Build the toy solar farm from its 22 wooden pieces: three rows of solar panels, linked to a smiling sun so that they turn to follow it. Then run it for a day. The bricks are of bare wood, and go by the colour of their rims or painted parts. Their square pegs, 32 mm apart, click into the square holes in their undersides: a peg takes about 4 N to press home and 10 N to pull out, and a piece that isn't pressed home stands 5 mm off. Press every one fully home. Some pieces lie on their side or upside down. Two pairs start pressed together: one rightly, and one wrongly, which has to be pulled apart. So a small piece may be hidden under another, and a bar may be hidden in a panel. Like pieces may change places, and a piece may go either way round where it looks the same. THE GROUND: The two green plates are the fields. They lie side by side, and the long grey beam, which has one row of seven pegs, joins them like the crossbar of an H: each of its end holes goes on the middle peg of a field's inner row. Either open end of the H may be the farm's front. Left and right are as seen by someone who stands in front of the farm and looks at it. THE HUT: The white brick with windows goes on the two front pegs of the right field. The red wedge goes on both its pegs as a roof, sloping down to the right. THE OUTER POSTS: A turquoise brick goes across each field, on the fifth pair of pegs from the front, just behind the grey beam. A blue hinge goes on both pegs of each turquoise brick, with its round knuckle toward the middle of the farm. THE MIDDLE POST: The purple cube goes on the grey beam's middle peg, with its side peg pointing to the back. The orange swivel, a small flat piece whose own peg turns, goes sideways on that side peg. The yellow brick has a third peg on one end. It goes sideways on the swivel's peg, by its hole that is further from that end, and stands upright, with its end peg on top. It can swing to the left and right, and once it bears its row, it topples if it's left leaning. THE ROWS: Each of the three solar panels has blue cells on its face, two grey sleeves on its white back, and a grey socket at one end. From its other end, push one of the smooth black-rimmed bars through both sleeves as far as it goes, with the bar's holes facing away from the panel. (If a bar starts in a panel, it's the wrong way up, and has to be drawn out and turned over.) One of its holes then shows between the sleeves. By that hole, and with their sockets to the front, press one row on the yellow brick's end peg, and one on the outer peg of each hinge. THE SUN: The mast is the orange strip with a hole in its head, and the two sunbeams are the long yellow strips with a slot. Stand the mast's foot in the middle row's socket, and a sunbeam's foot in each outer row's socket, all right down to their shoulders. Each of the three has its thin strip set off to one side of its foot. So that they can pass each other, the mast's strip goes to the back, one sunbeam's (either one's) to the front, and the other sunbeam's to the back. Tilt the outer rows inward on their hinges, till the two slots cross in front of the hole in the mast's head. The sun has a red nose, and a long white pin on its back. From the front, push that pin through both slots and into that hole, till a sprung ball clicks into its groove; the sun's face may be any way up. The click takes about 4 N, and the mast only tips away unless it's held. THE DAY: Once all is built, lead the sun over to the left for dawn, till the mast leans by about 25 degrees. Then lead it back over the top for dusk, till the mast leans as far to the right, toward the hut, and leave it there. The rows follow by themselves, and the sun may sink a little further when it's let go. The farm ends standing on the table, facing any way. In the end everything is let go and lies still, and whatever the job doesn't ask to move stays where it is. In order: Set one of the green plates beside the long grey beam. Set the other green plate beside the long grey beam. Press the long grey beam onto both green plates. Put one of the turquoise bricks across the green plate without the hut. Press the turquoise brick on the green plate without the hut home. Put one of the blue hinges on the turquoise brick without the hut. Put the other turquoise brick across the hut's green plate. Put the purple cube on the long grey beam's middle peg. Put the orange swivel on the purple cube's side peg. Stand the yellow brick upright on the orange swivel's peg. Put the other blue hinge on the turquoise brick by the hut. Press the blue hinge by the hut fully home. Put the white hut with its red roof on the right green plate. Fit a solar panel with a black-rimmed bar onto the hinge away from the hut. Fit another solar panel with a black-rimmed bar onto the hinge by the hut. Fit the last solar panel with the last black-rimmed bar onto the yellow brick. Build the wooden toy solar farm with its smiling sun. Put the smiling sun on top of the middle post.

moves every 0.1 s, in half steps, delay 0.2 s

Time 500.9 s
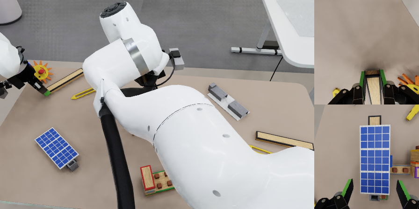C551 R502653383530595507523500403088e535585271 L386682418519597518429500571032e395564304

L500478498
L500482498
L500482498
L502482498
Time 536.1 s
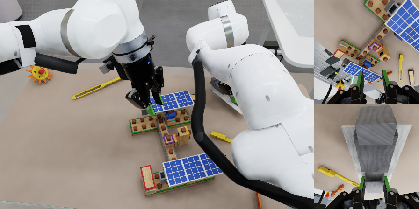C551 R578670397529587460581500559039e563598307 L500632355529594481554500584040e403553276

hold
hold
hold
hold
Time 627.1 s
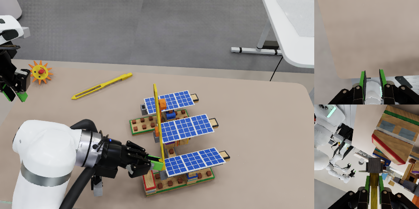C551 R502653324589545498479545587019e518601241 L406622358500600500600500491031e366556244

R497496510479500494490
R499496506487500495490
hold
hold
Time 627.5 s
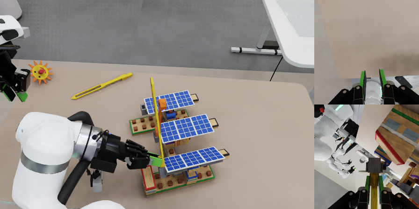C551 R502652326591541492481558579019e517605249 L406622358500600500600500491031e366556244

hold
hold
hold
R500498500500500500517 L509476513500500500506
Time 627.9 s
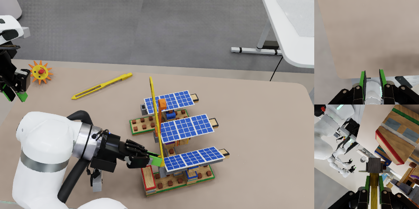C551 R502652326591540492481558579019e517606250 L406622358500600500600500491031e366556245

R500498500500500500517 L519452528500500500506
R500498500500500500517 L526442540500504498500
R500500500500500500510 L528450541500508498500
R494498501 L531466547502516496500
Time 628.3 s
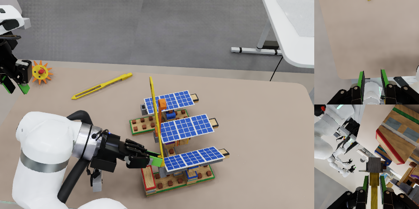C551 R502652326591540492481558579031e517606250 L408616362500600501600500491037e368555248

R490496501 L535472551504520496500
R476490502 L538482556504520496500
R466488503 L538486556506520497500
R454484505 L536490557506520495500
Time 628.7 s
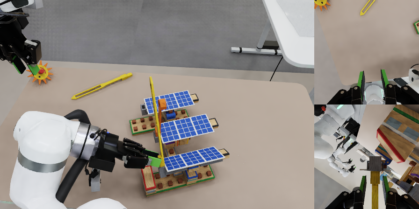C551 R500651326591540492481558579037e517607252 L415609372503600504598498479037e373552257

R454484507 L538492556506520495500
R468490505 L520496534502512498500
R481492476 L524496534502512498500
R483490448 L531496543504518496500
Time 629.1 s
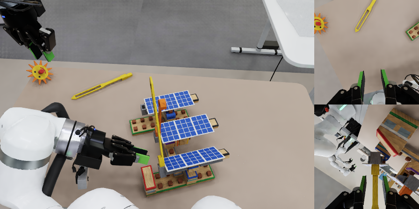C551 R492648326591540492481558579037e517614262 L423608383506600508594497466037e379551265

R487482427499502512494 L539498562506520495500
R498480438496506524494 L543502562504520496500
R522478462494514537500 L540496558504520496500
R527474465494514537500 L536494557506522495500
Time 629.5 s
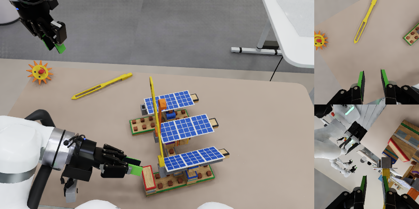C551 R489645316589544491479558579033e518610257 L429608393509599510589497454037e386552273

R529476465496512537500 L538498558506522495500
R528476463497510534500 L540502558506520495500
R533474468496512537500 L538506558504520496500
R533470472494512537500 L538508556504520496500
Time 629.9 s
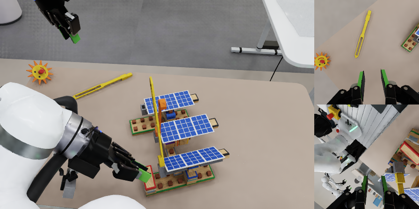C551 R494638309573566482471555579030e527587243 L438607405513598512580497440037e396554282

R534470476496512537500 L534516557504520496500
R534472476496512537500 L534520555506522495500
R538474482496512537500 L533530551506522495500
R543474490496512537500 L533538547505520493500
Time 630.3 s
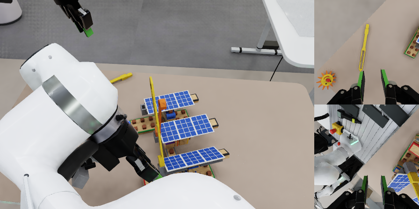C551 R501631304551582473463549579030e544568236 L445610417517597514570498428037e406559291

R544476498496512537500 L528546541505520493500
R544478500496512537500 L524550538506520495500
R543480508498510536500 L521554532504518496500
R544484516498510536500 L521558528504516496500
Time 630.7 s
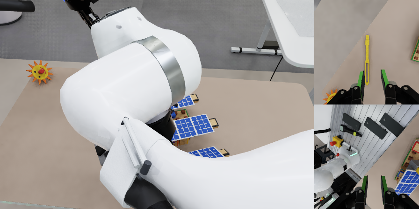C551 R510625303525591465458542581030e564557233 L452619426523596515558499418037e412564299

R542492522496512537500 L514564523504510498500
R541494528496512539500 L512564517
R539494530498512536500 L509566511
R537494528498512536500 L507566513
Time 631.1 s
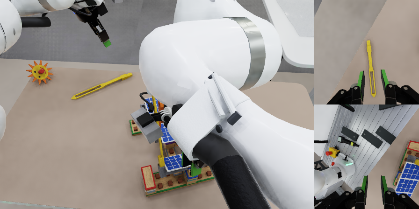C551 R520622307497592461455533583030e569556224 L455632432525596515550501414037e415568304

R535496533496512537500 L507568513
R536498539496512537500 L509566513
R532498539496510537500 L509566511
R530498539496512537500 L507566511
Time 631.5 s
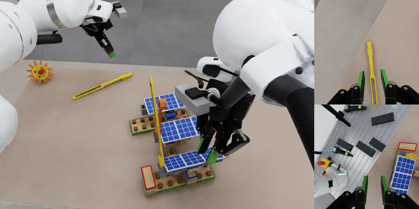C551 R528621314469586460455524586030e572555224 L457647434525596515550501414037e417571307

R533496543496512537500 L509566511
R531498545496512537500 L509566513
R525498548496512535500 L511566513
R523498548496510535500 L511566513
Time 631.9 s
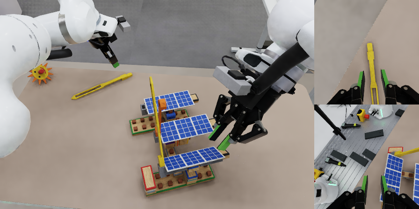C551 R536622322444572460457515589030e577553231 L459661436525596515550501414037e419575311

R517500551496510537500 L509536509
R514500555496512537500 L503508506
R502502556496512537500 L500490500
R490504555497512534500
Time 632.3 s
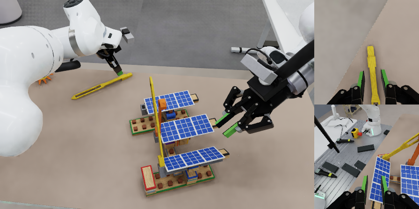C551 R540622332423553463462508592030e585551243 L460672438525596516550501414037e421580314

R477506555496512535500
R477508555496512537500
R479506550497510534500
R482504544499510526500
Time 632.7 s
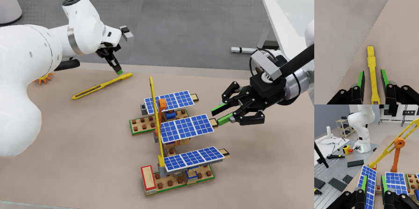C551 R538624343409529469468502595030e593552256 L460671438525596515550501413037e421580314

R486500536498508520500
R492496519499504510500
R494498519499502508500
R494496521501504510500
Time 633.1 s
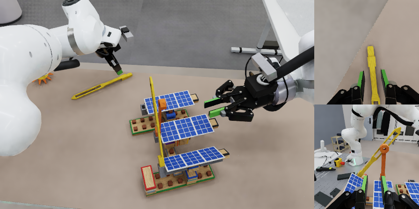C551 R535626350404511474474500597030e598555266 L460671438526595515550500413037e421580314

R492498521501504512500
R496502517499504508500
R494498519499502506500
R494496519501502508500
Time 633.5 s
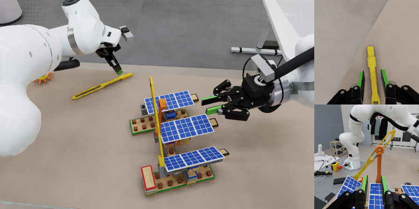C551 R533627353403504476476499597030e601557270 L460671438526595515550500413037e421580314

R494500519501504510500
R497500514501504506500
R499496508
R500494504
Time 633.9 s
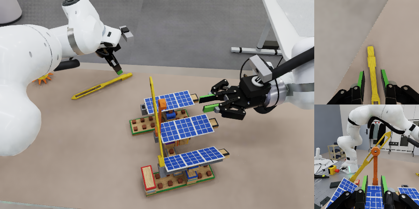C551 R532627356403499478478498597030e602558273 L460671438526595515550500413037e421580314

R500494504
R502496504
R502496504
hold
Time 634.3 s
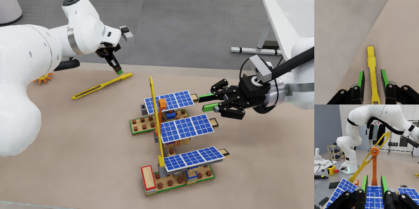C551 R532627356402499478478497598030e602558273 L460671438526595515550500413037e421580314

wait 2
L507526505
L513552509500498498500
L513558513
L511540511
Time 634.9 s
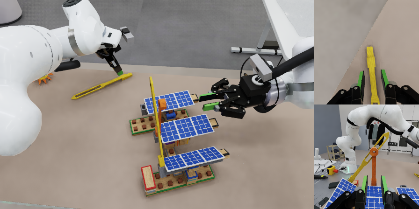C551 R532627356402499478478497598030e602558273 L461674438526595515550500414037e421581315

L507516507
L505514506
L502514504
L502508504
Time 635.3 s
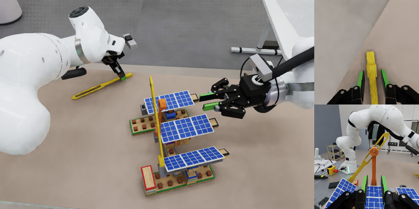C551 R532627356402499478478497598030e602558273 L463681439526595515551499414037e423585318

L502502504500500500491
L500502502500500500491
L500502502500500500465
L500502502500500500472
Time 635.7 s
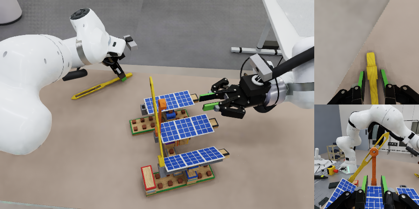C551 R532627356402499478478497598030e602558273 L463683440527595515551499414032e423586318

L500502502500500500474
L500502502500500500480
L500494500500500500480
L500486500500500500480
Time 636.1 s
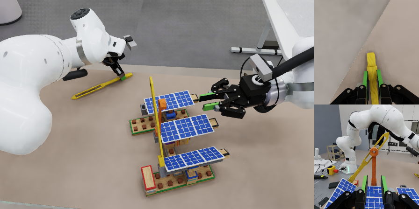C551 R532627356402499478478497598030e602558273 L463683440527595515551499414020e423586318

L500450500
L498418498
L496440496
L496486496
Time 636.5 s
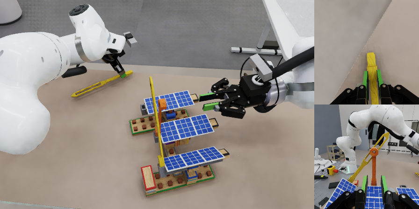C551 R532627356402499478478497598030e602558273 L464677440527595515551500414020e422585318

L498516500
L502504502
L500492500
hold
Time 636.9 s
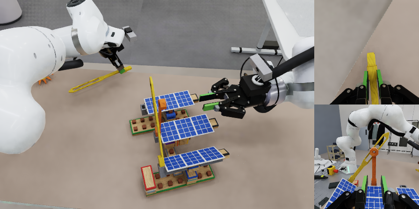C551 R532627356402499478478497598030e602558273 L464672440527595515551499414020e421583317

L498504500
hold
hold
hold
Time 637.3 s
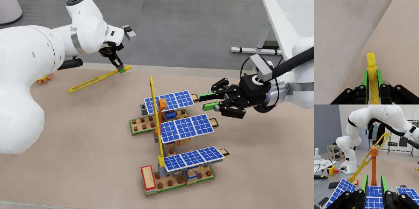C551 R532627356402499478478497598030e602558273 L463672440527595515551499414020e421582316

hold
L505496487490488497490
L509490475479478492490
L513482469473476489490
L509482473475474489490
L509486473475474489490
L513486471475474489490
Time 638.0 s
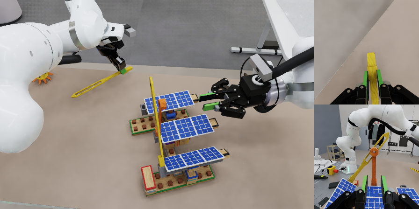C551 R532627356402499478478497598030e602558273 L465670435530595505563484424020e420582317

L513484471473474489490
L511482471475474489490
L513484471475474489490
L513484471475474489490
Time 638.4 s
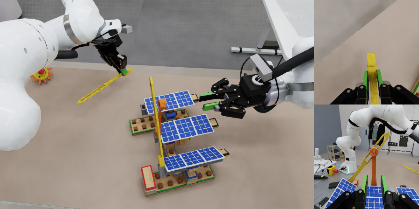C551 R532627356402499478478497598030e602558273 L467667429537593494575466444020e419582317

L513484471475476489490
L513482471475474489490
L513484469475474489490
L513484469475474489490
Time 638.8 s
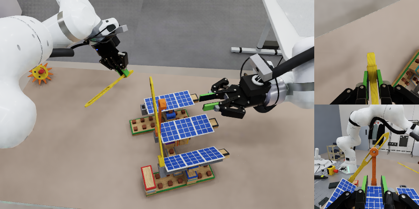C551 R532627356402499478478497598030e602558273 L470664423546587486581452467020e417581317

L511484471475474489490
L513482471475474489490
L513482469475474489490
L513484469475474489490
